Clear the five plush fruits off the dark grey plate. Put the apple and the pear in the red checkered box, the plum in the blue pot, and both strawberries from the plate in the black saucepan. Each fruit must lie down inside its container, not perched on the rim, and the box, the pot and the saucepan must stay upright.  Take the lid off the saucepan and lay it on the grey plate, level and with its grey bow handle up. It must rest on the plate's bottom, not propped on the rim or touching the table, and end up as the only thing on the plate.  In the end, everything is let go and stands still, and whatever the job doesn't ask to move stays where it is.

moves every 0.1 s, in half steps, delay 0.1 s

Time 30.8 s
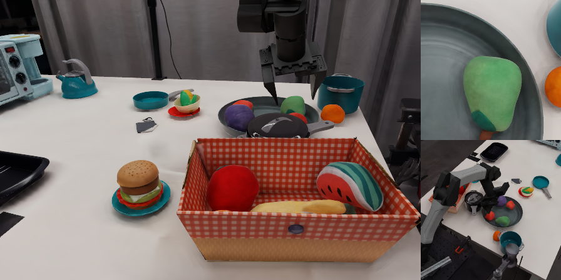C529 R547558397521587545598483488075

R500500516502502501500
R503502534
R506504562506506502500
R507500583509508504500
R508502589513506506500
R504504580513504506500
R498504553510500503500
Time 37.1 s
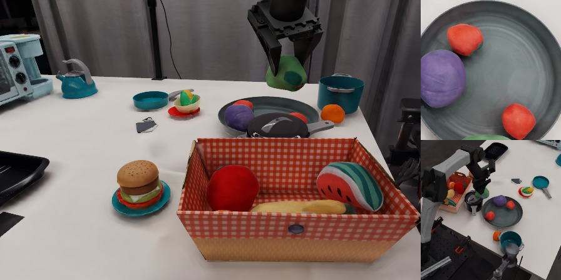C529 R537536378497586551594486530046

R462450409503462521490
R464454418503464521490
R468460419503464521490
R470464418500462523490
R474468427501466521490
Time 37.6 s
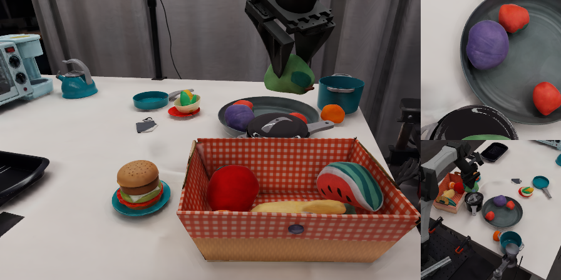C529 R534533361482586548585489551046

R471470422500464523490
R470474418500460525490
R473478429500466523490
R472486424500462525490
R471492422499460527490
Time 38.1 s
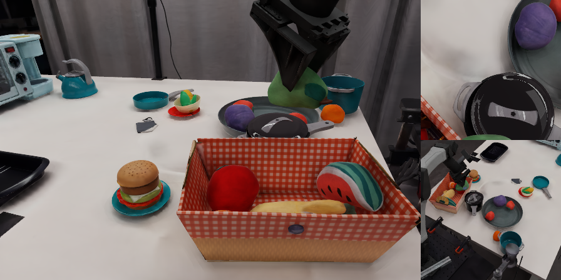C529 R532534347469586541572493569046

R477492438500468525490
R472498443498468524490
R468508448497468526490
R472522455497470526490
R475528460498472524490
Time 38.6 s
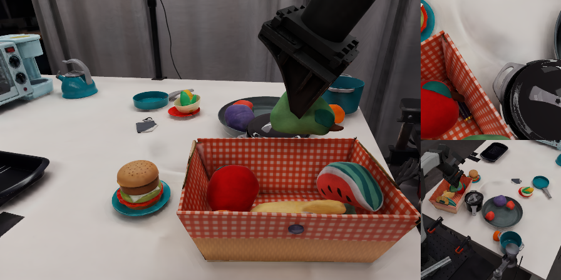C529 R533542337460585534557495582046

R470522471498480524490
R466512481499486527490
R466506487499490527490
R470510488498494522490
R474512489499494520490
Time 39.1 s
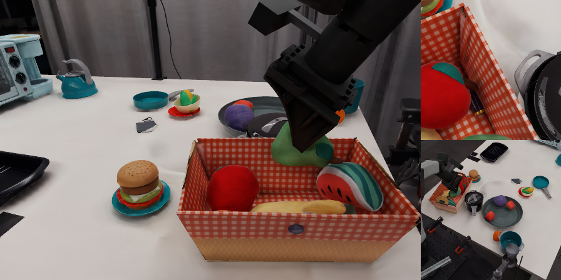C529 R533551335456584530551496586046

R476516489497496520490
R480526491498496516490
R482530491498496514490
R481534493498498514490
R483542493499498512490
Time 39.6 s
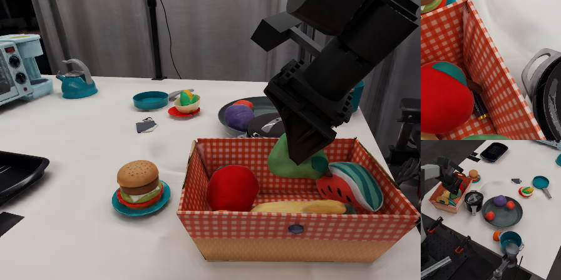C529 R532555335451582529550499586046

R487548494500498508490
R487544494500498508490
R487536494500498508490
R487522494500498508490
R489520495500498508490
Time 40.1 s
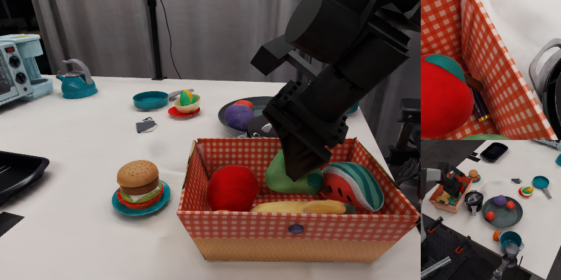C529 R531563335451582529550499586046

R491522496500498508490
R493526494498498506490
R495530495
R495530495498498506490
R495522495500498506490
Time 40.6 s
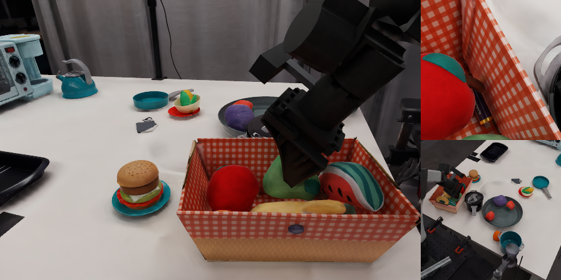C529 R531565335450582529550500586046

R493516494500498506490
R491510494500498506490
R493508494498498506490
R493508494498498506490
R493508494498498506490
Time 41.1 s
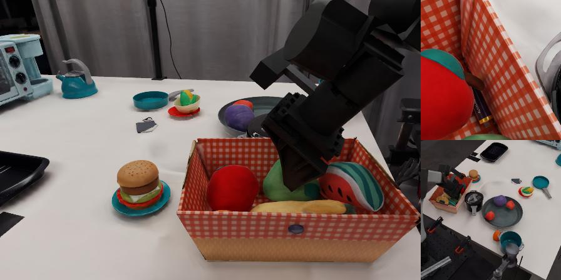C529 R531566335450581529550500586045

R495508497
R497506497
R499502498
hold
hold
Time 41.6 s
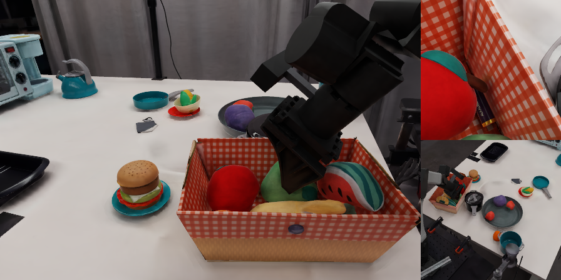C529 R530567334448580529550501587045

hold
hold
R502500499500500500522
R502498499500500500522
R501498498500500500521
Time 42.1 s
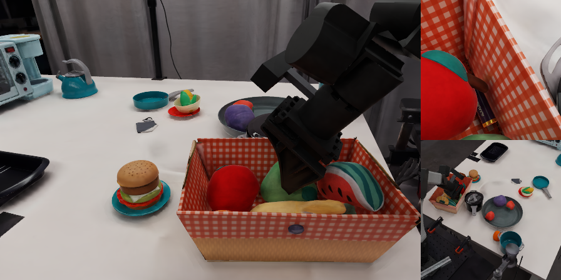C529 R530568334448580528550502587055

hold
hold
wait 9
R501484498
R499470498
R500450494
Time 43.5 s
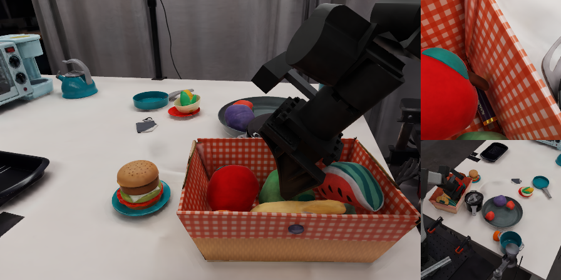C529 R530568334448580528549501587067

R500430494
R502412494
R505402497
R505398512499502498500
R508400523498504493500
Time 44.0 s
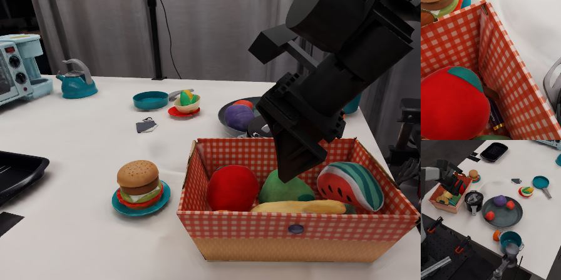C529 R527555332446579528548503588067

R510410554493506488500
R514418580490506483500
R521440601489508480500
R525462602489506480500
R528490584487500478500
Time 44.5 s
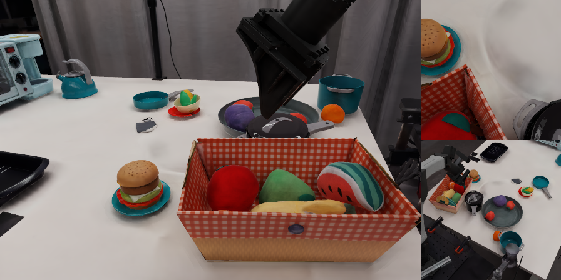C529 R523538344447580527553507584067

R530516576486498476500
R525530577484498475500
R525536579483498477500
R526538581482500481500
R524538581483500485500
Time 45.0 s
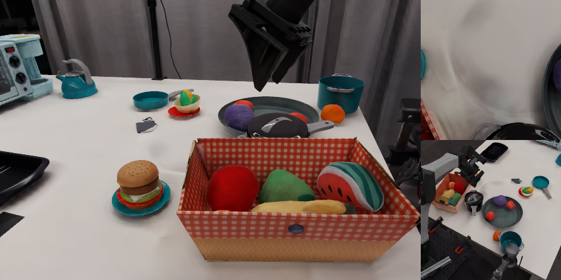C529 R524537362453585522557511582067

R523538576483498487500
R522546574484498490500
R523552570484498492500
R522554564486498492500
R514542547489498495500
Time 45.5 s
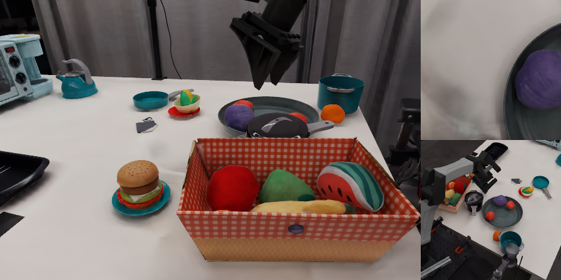C529 R528543378456589515560516579067

R511536538490498497500
R506530533494498500500
R504532532494498500500
R503534534
R503534536
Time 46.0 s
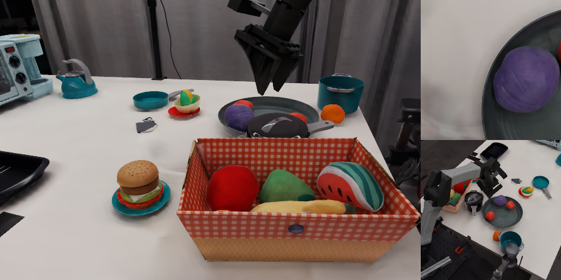C529 R531548384458590510561519577067

R500528531
R499524529498500501500
R499524529
R499526529
R498524531
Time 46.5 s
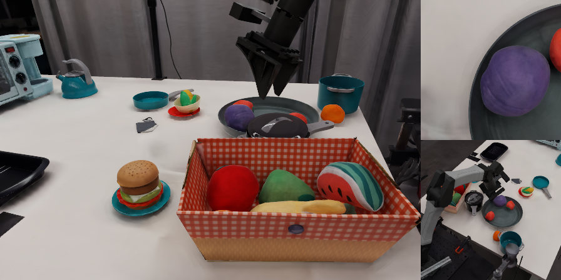C529 R532551387459591509561520577067

R495518526
R494514521
R493512519
R495512517
R496510515
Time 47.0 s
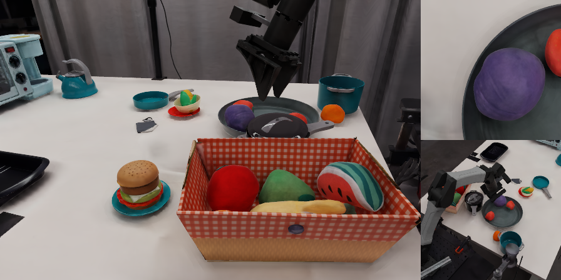C529 R531553389458591508560521577067

R497504510
R497500505
R498498501
hold
hold
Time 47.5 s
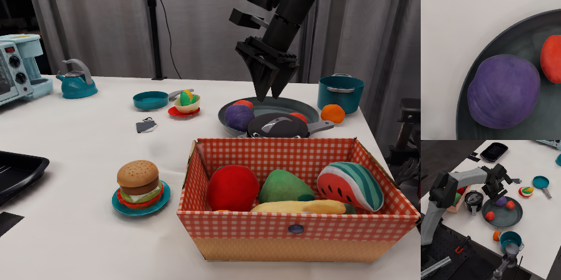C529 R531554391458590509561521577067

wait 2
R492504506499500502507
R481510516499502502507
R468516529501502504506
R461520537503502505500
R460526541505504505500
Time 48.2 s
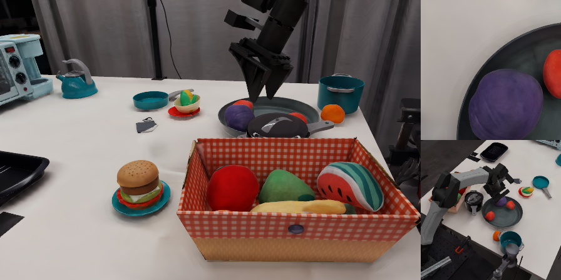C529 R527555393456589509560522577074

R460528541505504505500
R471520530505502503500
R477526523
R483528518504502501500
R483530518505502503500
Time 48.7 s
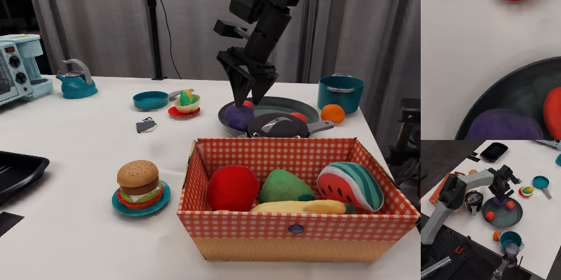C529 R520561399453588512560522577074

R490526514
R493524511
R497526510
R500532506
R503536503499504496500
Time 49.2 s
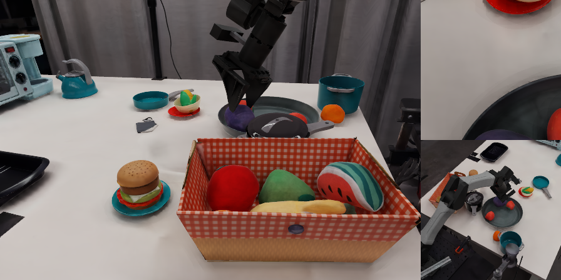C529 R517564401451586513559522577074

R503536503500504494500
R503534503
R503528503
R503518503
R501508504
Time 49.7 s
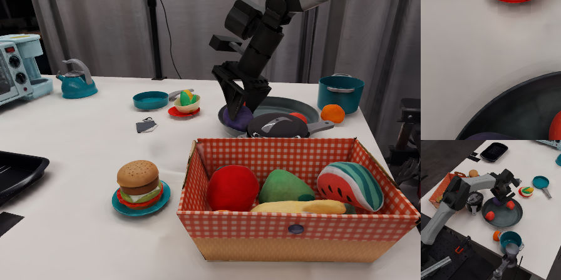C529 R517569401452587512560522577074

R501504504
R501504504
R501504504
R501504504
R501504502
R501504502
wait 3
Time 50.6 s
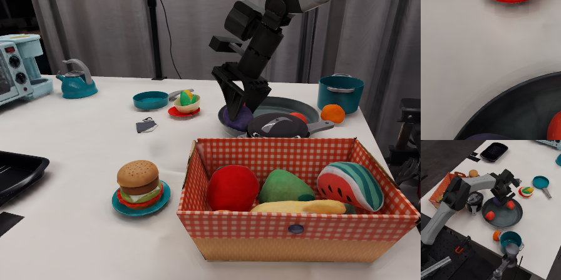C529 R517569401453587513561521577074

hold
hold
R500502500500500500460
R500502500500500500460
R500500500500500500460
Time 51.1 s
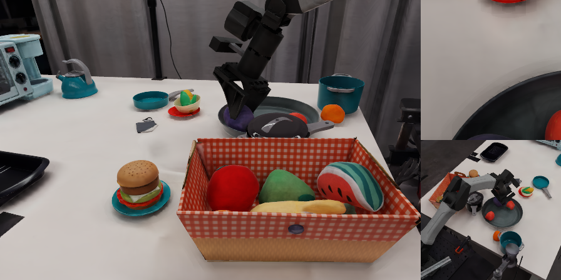C529 R517569402453587514561521576064

R501500498500498500460
R501500498500498500460
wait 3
R508478502
R517458505
R530424510
R547390519
R573360536503496497490
R560366532504496499490
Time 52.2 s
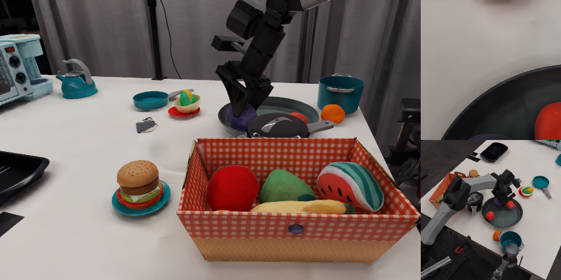C529 R522566404456589514562519576063

R567356536506492502490
R571376527504488499490
R585396522503486495490
R589406522502486494490
R570418510499486496490
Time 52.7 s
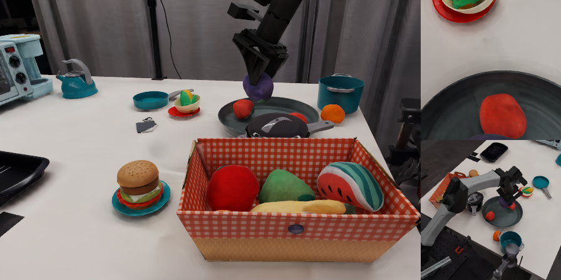C529 R532553415457589518562515577063

R568420508501486498490
R569418506501484498490
R580414509501482498490
R568420501501486498490
R573420507502486499490
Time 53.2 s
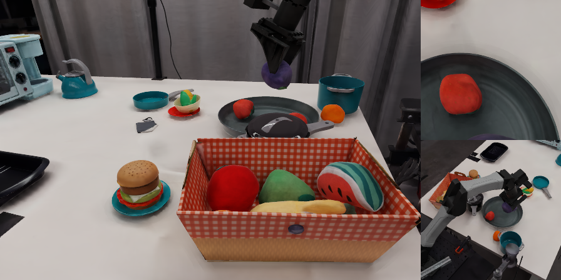C529 R545548421461591517559511580063

R575418505502484499490
R583416507504482499490
R566422501502484501490
R570422502504484501490
R575428497502482501490
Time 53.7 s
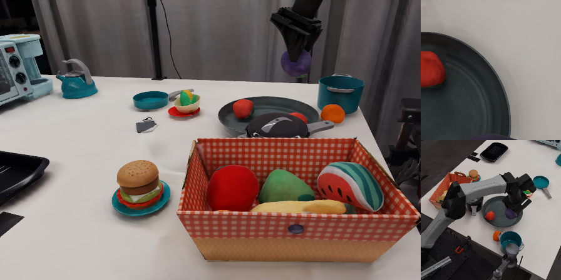C529 R558543428464592517556506583063

R585428498502480499490
R570434492500484500490
R578442487501482498490
R581450484499480496490
R591450483498476493490
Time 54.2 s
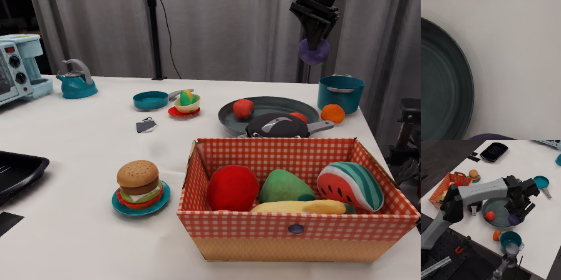C529 R572537433466592518550501587063

R573452482499480496490
R575464481500478494490
R578478477500474492490
R564480476500476492490
R543492478499482496490
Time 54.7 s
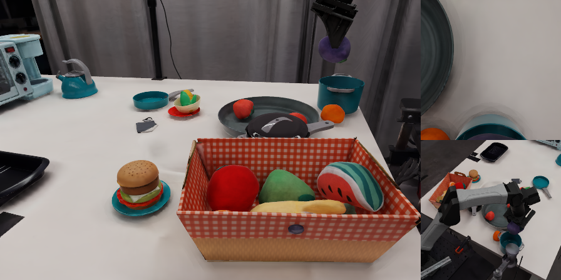C529 R585538435470594515542499591063

R524500479498486499490
R512512478498490501490
R504516486501492502490
R499518496505496505490
R498522501505496505490
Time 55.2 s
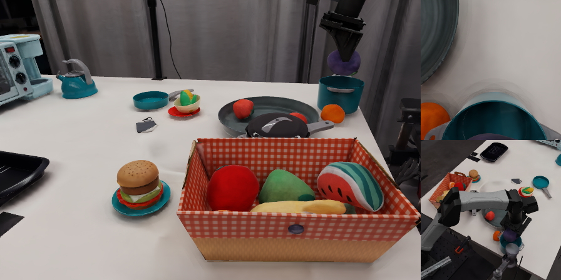C529 R590547432475597508537502593063

R497526503505496505490
R497532505505496505490
R497540503501496504490
R498542501
R497540503
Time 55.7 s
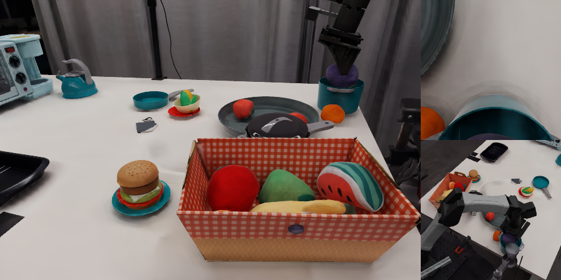C529 R590554432475596508537502593062

R500542500497498503490
R501536498
R501530498
R501524496496498501490
R501522496
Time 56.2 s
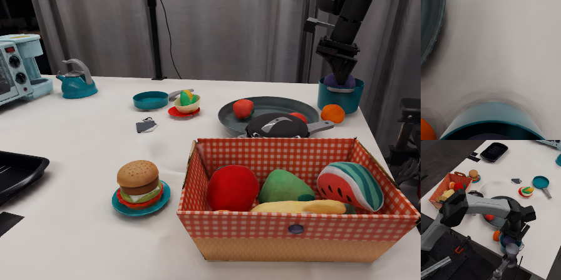C529 R590561433475597508537502593062

R503524495
R503520495
R503514495
R503510495
R503508495
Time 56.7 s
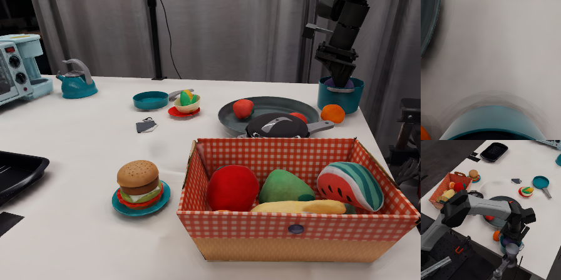C529 R590564433475597507537502593062

R504508493
R504508493
R504508491
R504506491
R502502494
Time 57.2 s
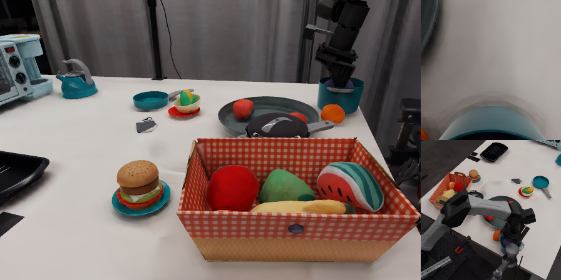C529 R590565432476597507536503593062

hold
R496496499
R496496499
R496496499
R498498499
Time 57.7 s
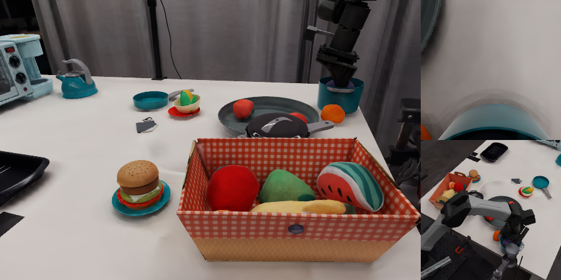C529 R590565432475597506536504593062

hold
hold
R500496500500500500514
R500496500500500500513
R500496500500500500513
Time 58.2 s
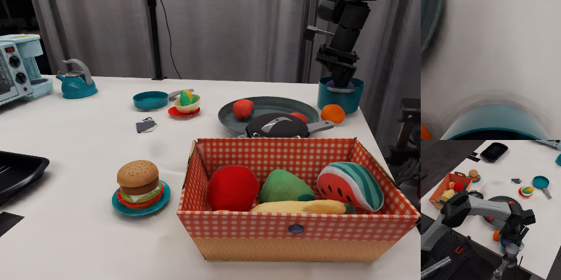C529 R590565432474597506536504593074

hold
hold
hold
hold
R497484503
R494472507
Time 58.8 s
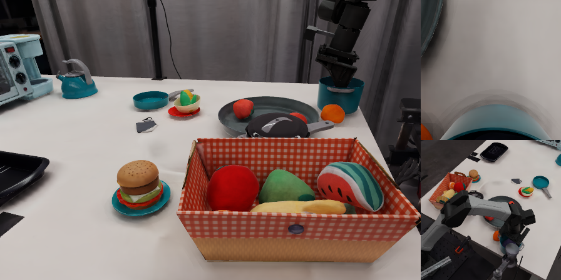C529 R590565432474596506536504593075

R486448507499494502500
R483434502497488503500
R471424478494474507500
R460424454494464509500
R454438430491460510500
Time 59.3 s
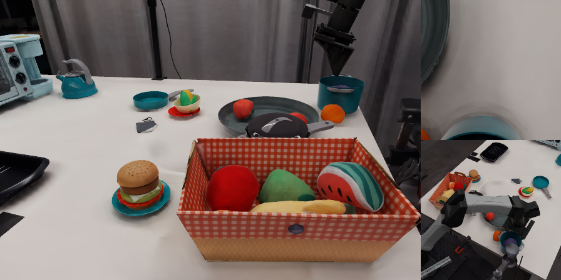C529 R586552436468594508529501596075

R443442417491458510500
R439432418497460512500
R438426422502464515500
R440426422504466516500
R443434419504468516500
